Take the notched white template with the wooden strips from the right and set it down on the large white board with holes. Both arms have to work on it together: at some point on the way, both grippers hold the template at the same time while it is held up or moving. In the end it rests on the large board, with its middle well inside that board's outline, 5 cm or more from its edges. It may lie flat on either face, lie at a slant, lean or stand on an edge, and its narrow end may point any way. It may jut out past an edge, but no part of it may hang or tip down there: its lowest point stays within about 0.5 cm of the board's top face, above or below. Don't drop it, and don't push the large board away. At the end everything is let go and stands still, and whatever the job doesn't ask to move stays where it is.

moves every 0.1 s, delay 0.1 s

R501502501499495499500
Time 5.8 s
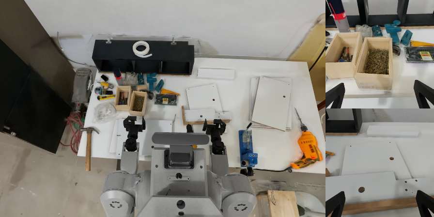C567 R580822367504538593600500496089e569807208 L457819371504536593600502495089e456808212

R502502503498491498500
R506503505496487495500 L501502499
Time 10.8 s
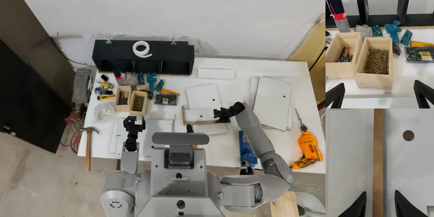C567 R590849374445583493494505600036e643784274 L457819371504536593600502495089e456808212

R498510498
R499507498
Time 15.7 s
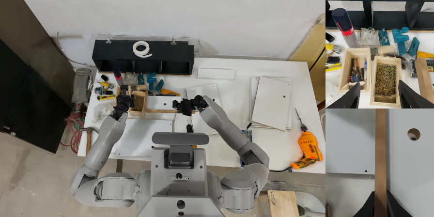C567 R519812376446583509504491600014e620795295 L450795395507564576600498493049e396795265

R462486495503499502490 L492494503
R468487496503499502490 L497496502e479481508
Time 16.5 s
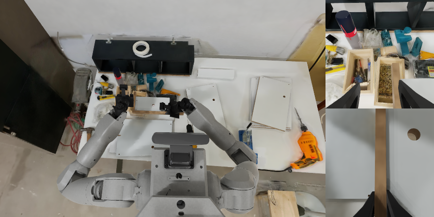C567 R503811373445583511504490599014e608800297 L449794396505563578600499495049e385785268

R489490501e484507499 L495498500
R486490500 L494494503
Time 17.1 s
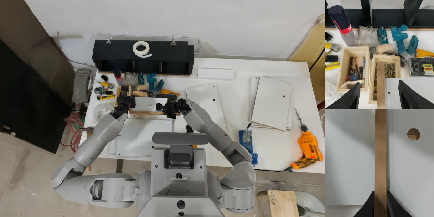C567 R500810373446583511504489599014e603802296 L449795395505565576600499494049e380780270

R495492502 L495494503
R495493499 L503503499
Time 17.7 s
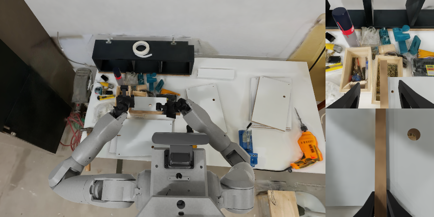C567 R499809373445583512504488599014e602803296 L447793397504563577600500495049e379778271

R499496502
R500498502
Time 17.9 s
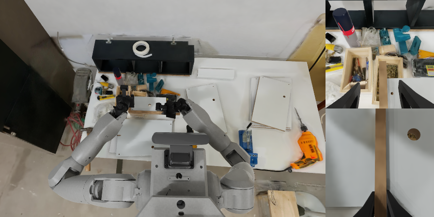C567 R499809373445582512504488599014e601803296 L447793397504563578600500495049e379778271

hold
hold
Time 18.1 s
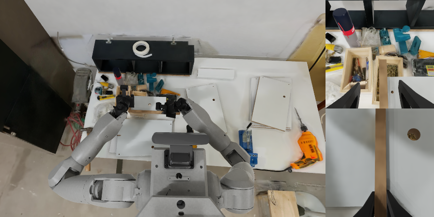C567 R499808373445582512504488599014e601803296 L447793397504563578600500495049e379778271

hold
L502506505499500500491
L502512511499500500491
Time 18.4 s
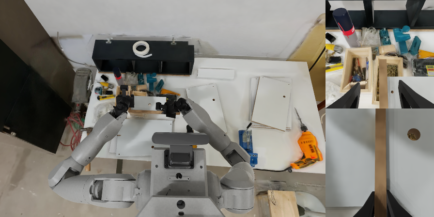C567 R499808373445582512504488599014e601803296 L447794397504563577600500495045e379778272

L502515516500499500495
L503515516
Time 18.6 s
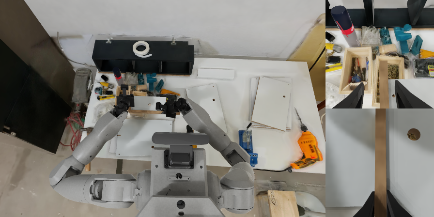C567 R499808373445582513504488599014e601803296 L447797400503564577600501496040e381780273

L504513513e504502511
L502509511e501498510
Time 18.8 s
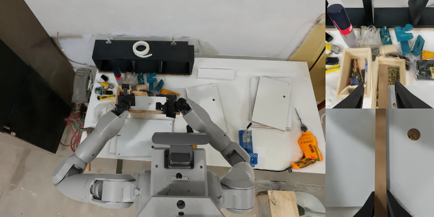C567 R499808373445582513504488599014e601803296 L449801402503564577600500496040e382781275

L500504509
L498503508
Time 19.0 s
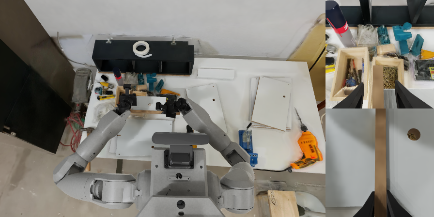C567 R499808373445582513504488599014e601803296 L449802404503564577600500495040e382781276

L500504507
L502506506
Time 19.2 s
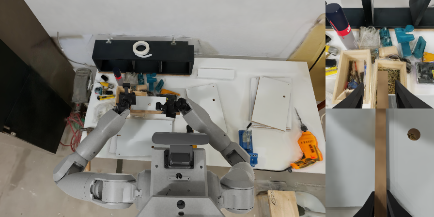C567 R499808373445582513504488599014e601803296 L448803405503564577600501496040e383781277

L503506505
L503505505
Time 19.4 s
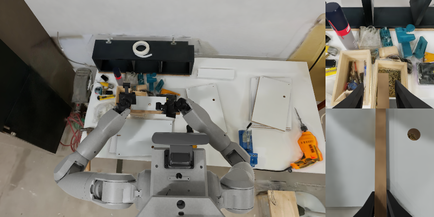C567 R499808373445582513504488599014e601803296 L448804406503564577600501496040e383781277

L501504505e500498506
L501502503e499497505
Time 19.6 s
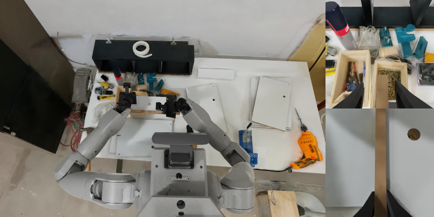C567 R499808373445582513504488599014e601803296 L449805407503564577600500496040e384781278

hold
L498499501
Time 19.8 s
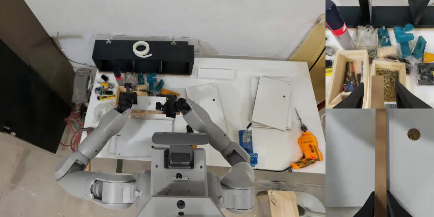C567 R499808373445582513504488599014e601803296 L450806407503564577600500495040e383781279

L499498501
hold
hold
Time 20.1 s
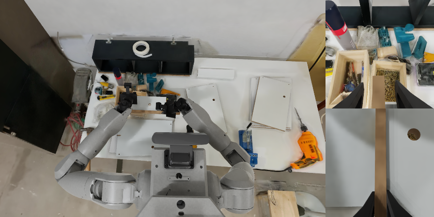C567 R499808373445582513504488599014e601803296 L449805407503564577600500496040e383781279

hold
L500500500499500500460
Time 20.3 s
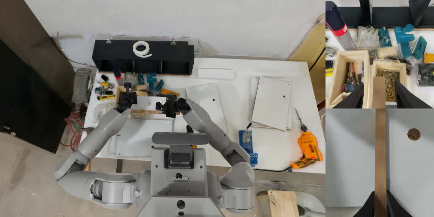C567 R499808373445582513504488599014e601803296 L449805407503564577600500496040e383781279

L500500500499500500460
L500500500500500500476
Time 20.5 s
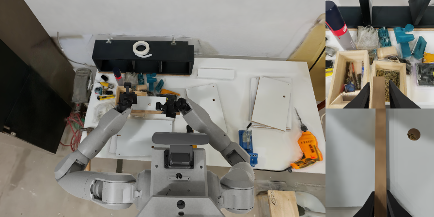C567 R499808373444582513504488599014e601803296 L449805407503564577600501495014e383781279

L500500500500500500487
L500500500500500500487
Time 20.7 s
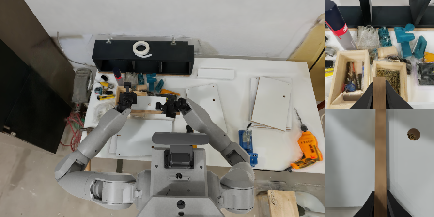C567 R499808373444582513504488599014e601803296 L449805407503564577600501495014e383781279

L500501500500500500487
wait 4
R497505490 L497506490499500500490
R494510480 L494512481
R490515470497500500490 L489518471497500500490
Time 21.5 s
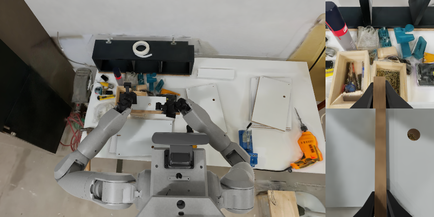C567 R498808372444582514504486599014e601804295 L449806405504563577600500495014e382780277

R489519465496500500490e488516469 L488523466495500501490
R490518467496500500490e485517467 L489521468496500501490
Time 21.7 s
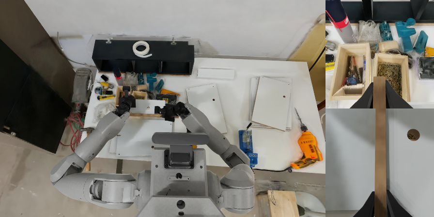C567 R496812365445583511504489599014e600806290 L446811399504566575600499495014e379777272

R488517467497500501490 L487518470497500502490
R488517466497500501490 L486518468497499501490e490490472
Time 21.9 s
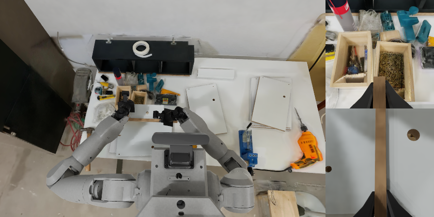C567 R494816359444582510505491599014e597809284 L444815393504568574600500495014e376775267

R490515467497500500490 L487517469497499501490e492491472
R490517466496500500490e484513464 L487520467497500501490
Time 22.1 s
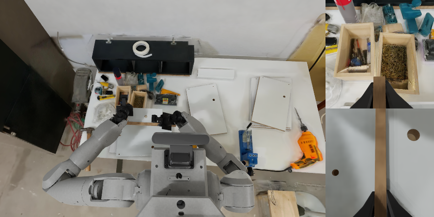C567 R491818354444582510505492600014e596811279 L442816388503568573600501495014e374773263

R490519465496500500490e480514459 L490523465496500500490
R486519464496501501490 L487521467496500502490
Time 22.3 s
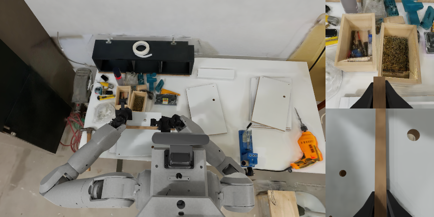C567 R490821348444583507504494600014e593813273 L440821382504570572600500495014e372770258

R488522467497500501490 L488523470497500502490
R492523472497500500490 L489525473498499501490e496491480
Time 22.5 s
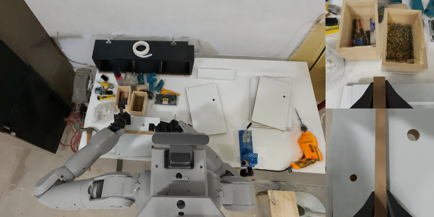C567 R487825342444582506505496600014e591814266 L438826376503571570600501495014e370766255

R492524472e481507457 L490525474497500501490e498494481
R493528475e476506454 L492529476
